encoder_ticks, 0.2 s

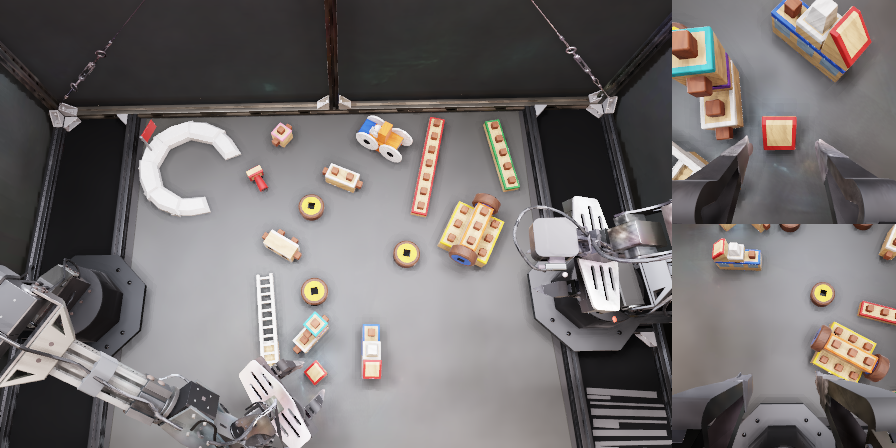R joints 4 -50 39 -3 76 4, 2 -293 237, 0 43 -90, 100 -1 0, 51. L joints -34 19 20 39 49 81, -143 54 48, 31 -40 -86, -78 -63 2, 51. Camera -146 0 925, 31 0 -95, -3 -100 -1
2092,1483,2496,2009,2916,2097,51,1665,2260,2276,2486,2604,2970,51

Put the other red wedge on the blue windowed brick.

2097,1485,2491,2014,2914,2092,52,1669,2251,2276,2490,2604,2971,51
